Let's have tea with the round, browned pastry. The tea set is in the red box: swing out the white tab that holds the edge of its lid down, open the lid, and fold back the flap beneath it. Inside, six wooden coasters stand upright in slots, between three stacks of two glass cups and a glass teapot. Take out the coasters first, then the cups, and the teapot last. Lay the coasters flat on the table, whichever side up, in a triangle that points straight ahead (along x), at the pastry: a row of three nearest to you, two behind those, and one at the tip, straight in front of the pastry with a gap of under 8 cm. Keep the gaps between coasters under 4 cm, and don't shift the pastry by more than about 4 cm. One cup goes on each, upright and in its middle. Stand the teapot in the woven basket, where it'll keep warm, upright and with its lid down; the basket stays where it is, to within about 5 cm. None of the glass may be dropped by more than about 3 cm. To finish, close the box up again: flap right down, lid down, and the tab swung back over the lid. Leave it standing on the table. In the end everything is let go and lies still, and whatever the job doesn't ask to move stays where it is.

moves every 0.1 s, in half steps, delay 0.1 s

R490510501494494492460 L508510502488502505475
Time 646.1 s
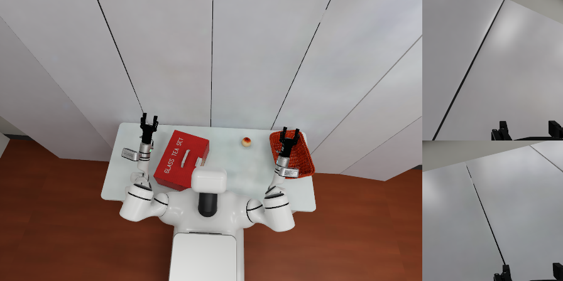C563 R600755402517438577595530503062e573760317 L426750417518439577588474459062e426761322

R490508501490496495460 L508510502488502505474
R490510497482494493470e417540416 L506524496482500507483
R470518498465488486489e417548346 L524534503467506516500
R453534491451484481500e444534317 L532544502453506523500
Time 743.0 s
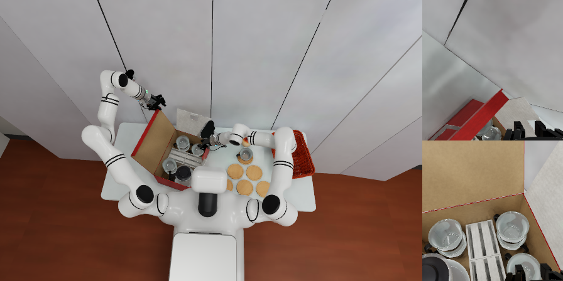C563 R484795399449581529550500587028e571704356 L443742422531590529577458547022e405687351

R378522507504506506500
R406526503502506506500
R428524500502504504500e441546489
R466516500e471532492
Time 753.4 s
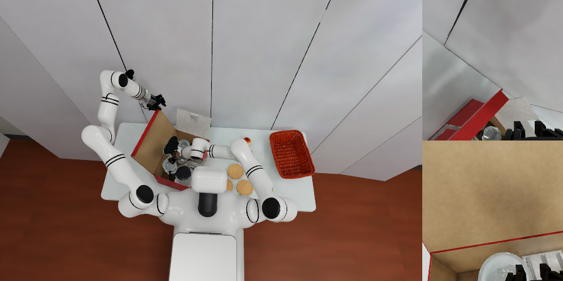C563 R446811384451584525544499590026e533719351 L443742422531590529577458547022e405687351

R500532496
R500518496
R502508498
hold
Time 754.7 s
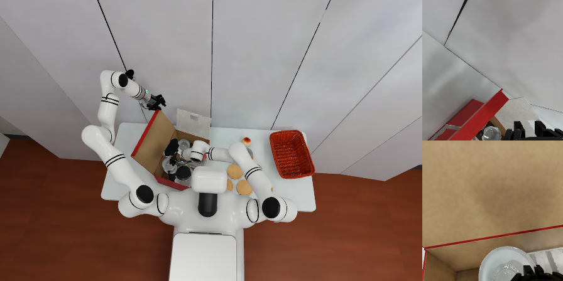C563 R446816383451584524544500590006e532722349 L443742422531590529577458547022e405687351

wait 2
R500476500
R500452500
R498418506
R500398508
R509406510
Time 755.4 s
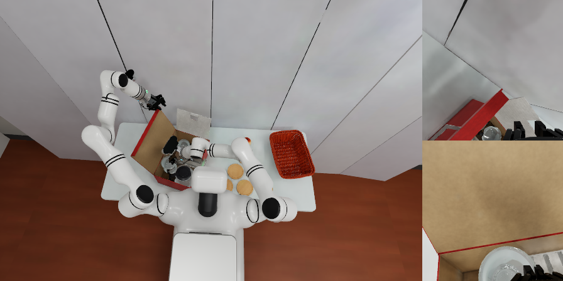C563 R446805382451584523544500590006e535715352 L443742422531590529577458547022e405687351

R521426511502498500495
R553450509500494500495
R575458510500492500495
R609468516500494500495e611462518
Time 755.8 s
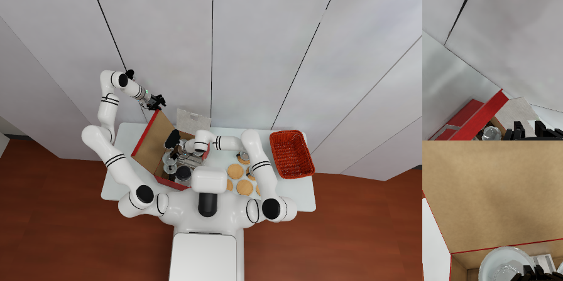C563 R452792382450584521540500592006e544705356 L443742422531590529577458547022e405687351

R625468515500492500495
R637474518500494500495
R637478516500494502495
R639490512500494502495
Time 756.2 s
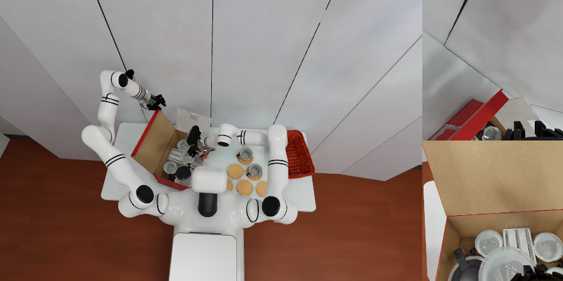C563 R477787383449584517532500595006e568700357 L443742422531590529577458547022e405687351

R637496510498496502495
R638508502498498500495
R638516496498498500495
R635526485498498500495
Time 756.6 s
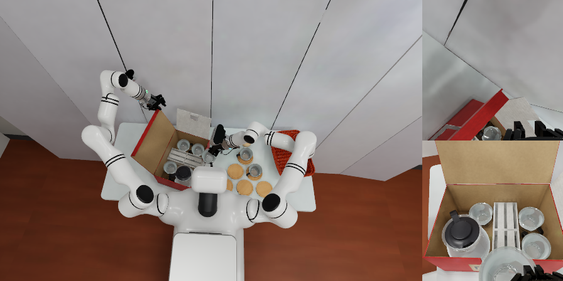C563 R507787384447584514524499597006e593701346 L443742422531590529577458547022e405687351

R633530481498500500495
R630536467496500500495
R628538461496502500495
R625540451
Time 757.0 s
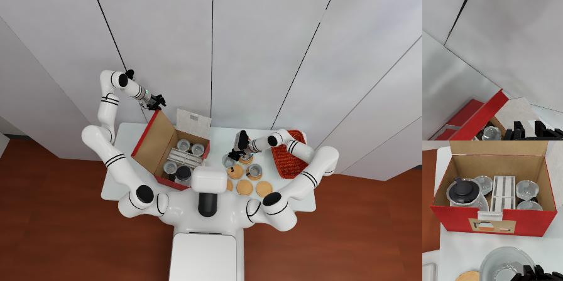C563 R532794378447584512521499598006e609705331 L443742422531590529577458547022e405687351

R621540447
R617542439
R617544437
R613552436
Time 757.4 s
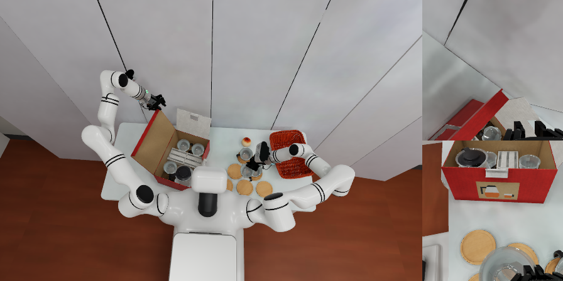C563 R553801369447584512521499598006e617708316 L443742422531590529577458547022e405687351

R609558438496506500495
R589568447496506500495
R574574460498506502495
R541570478
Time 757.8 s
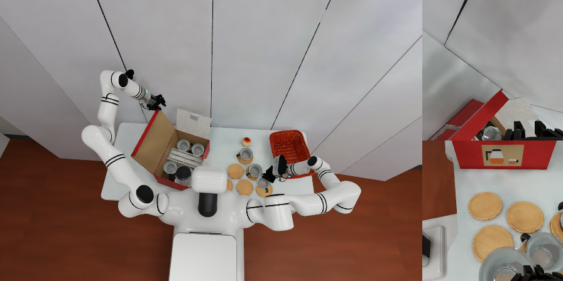C563 R574813358448585513522499597006e620713304 L443742422531590529577458547022e405687351

R515564487
R496546496
R496536498
R494516500
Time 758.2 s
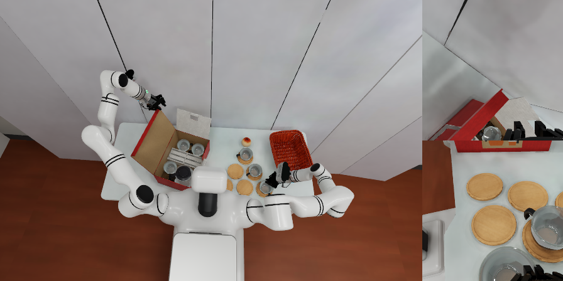C563 R579826356448584514524500597006e618722303 L443742422531590529577458547022e405687351

R494504500
R496498502
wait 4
R498500502500500500514 L514520491502510506495
R498500502500500500513 L525542483503518510495
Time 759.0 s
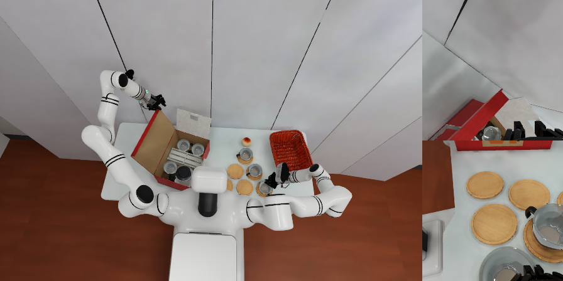C563 R578826356447584513524500597007e617723303 L444743422531591529579459545021e405688351

R500478500500500500510 L540576470503530518500
R500456500 L548602461505538524500
R510440501 L554618457505544524500
R514436501 L548624459505546526500
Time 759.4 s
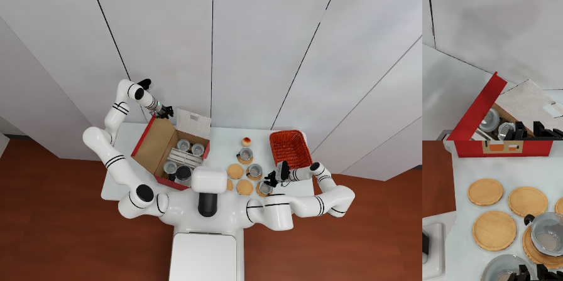C563 R577820356447583513524500597017e619720303 L451758416525593527592469525018e404693351

R533428512498500494500 L550626457505546526500
R545420522498500494500 L552624457505548526500
R554410533500500492500 L548620461505546526500
R556410531500500492500 L548616465505544524500
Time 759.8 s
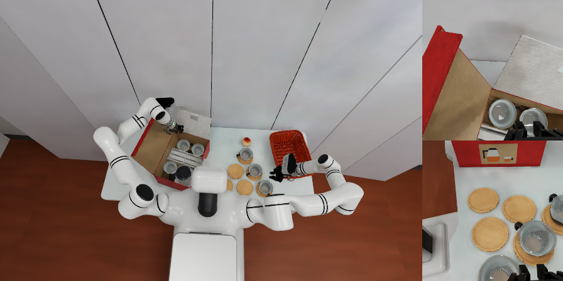C563 R583805359449585512524501597017e621709303 L460783408514596524599487493018e407704354

R546428528 L541592476505536518500e539556516
R533446520 L533568484503528514500e535548510
R517474509 L516536491500514508500
R506490506 L508514494
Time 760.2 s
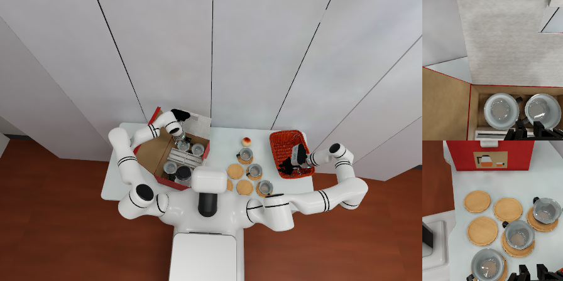C563 R591792364451586512524500597017e621702305 L467800404508597524595500469018e414713357

hold
hold
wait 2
L502520506
L503538510
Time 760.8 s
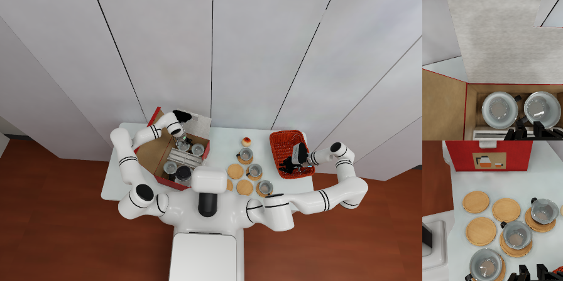C563 R591791364451586512524500597017e621701306 L467801405507597525595501469018e416715358

L507564514
L509580518
L509584514
L511578513
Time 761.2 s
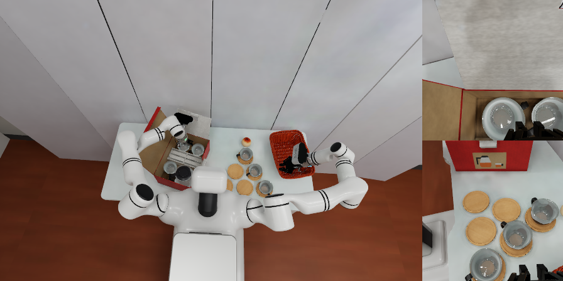C563 R591791364451586512524500597017e621701306 L468815408507597525595501469018e420722358

L508560508
L506542500
L504532498
L500532498
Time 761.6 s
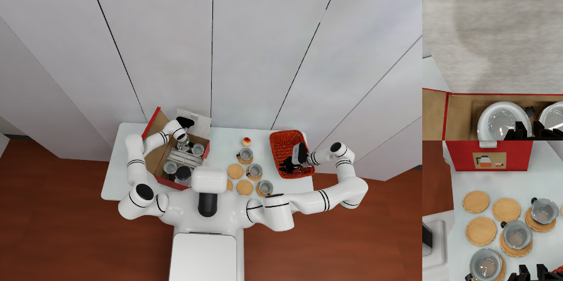C563 R591791364451586512524500597017e621701306 L468825410507597524595501469018e424727357

L502520498
L502508498
hold
hold
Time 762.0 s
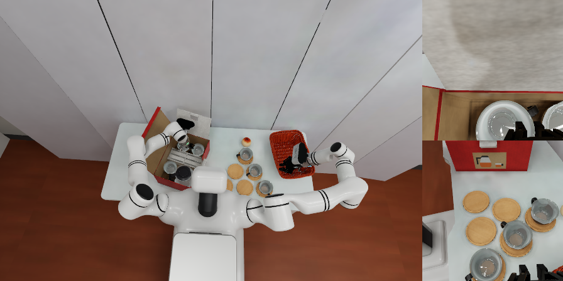C563 R591791364451586512524500597017e621701306 L469827409507597524595501469018e425729356

hold
L500500500502500498483
L500500500502500498483
L496500500500500500493
L496500500
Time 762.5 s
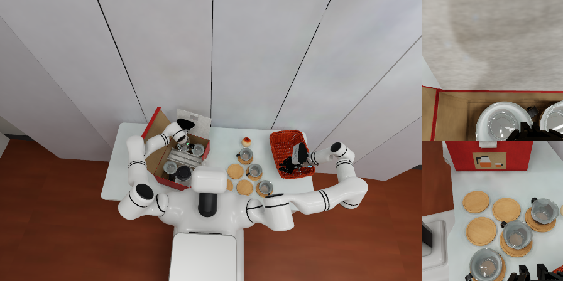C563 R591791364451586512524500597017e621701306 L469827409508597525595500469005e425729356

hold
hold
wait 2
L500476500
L500452500
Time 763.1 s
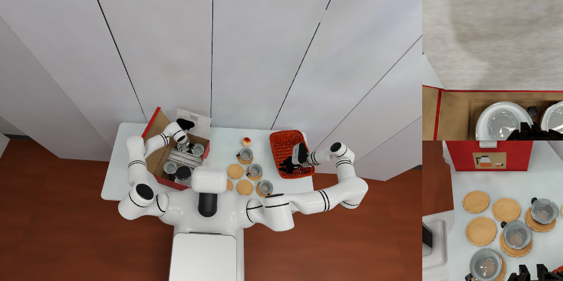C563 R591791364451586512524500597017e621701306 L469827409508597524595500469005e424728356

L500412506
L500386506
L500378508
L500382506
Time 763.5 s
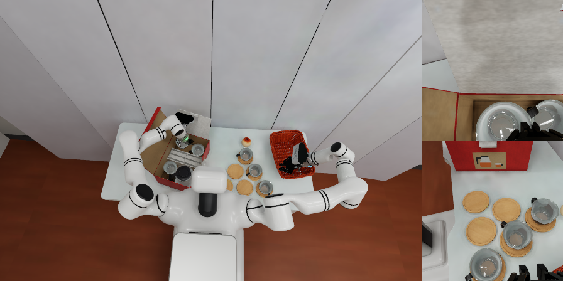C563 R591791364451586512524500597017e621701306 L469810409508597524595500469005e420720358

L508408498502506500496
L518432491502510500496
L542454466500522500496
L563458452500532498496
